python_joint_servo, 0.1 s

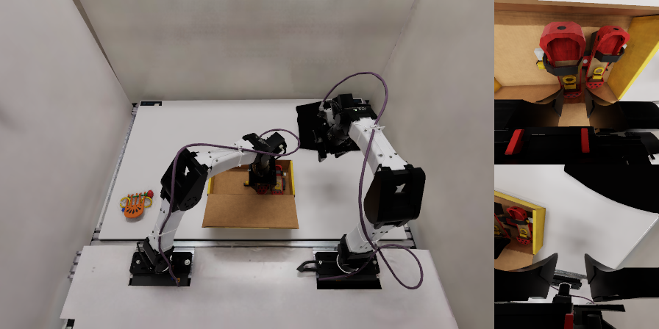R joints 6 93 82 -60 -4 -9, 334 -265 165, 33 10 -94, 27 -96 -1, 55. L joints -50 123 100 -58 -5 -49, 264 -33 63, 18 -6 -98, -2 -100 6, 44. Camera -209 2 946, 54 2 -84, 1 -100 -2
right.servo_j([0.100, 1.629, 1.436, -1.041, -0.073, -0.155])
right.gripper.move(0.055)
left.servo_j([-0.869, 2.146, 1.740, -1.009, -0.092, -0.862])
left.gripper.move(0.044)

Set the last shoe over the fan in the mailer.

right.gripper.move(0.054)
left.servo_j([-0.871, 2.171, 1.740, -1.017, -0.095, -0.862])
left.gripper.move(0.000)
